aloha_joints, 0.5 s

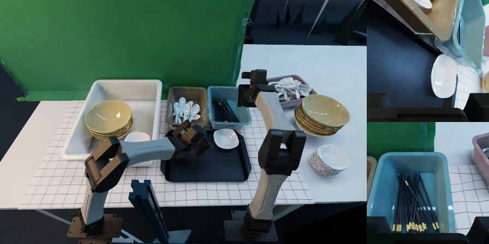R joints -3 115 108 -40 -1 -1, 516 -328 176, 69 -2 -73, -4 -100 0, 40. L joints -54 117 83 -8 -13 -80, 319 -151 89, 60 -46 -65, 26 -66 70, 38. Camera -129 -35 832, 63 0 -78, 2 -100 1
[-0.950, 2.037, 1.441, -0.138, -0.220, -1.391, 0.52, -0.056, 2.006, 1.888, -0.699, -0.017, -0.010, 0.54]

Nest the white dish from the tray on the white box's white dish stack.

[-0.974, 2.094, 1.502, -0.113, -0.265, -1.418, 0.51, -0.056, 2.006, 1.888, -0.699, -0.017, -0.010, 0.54]
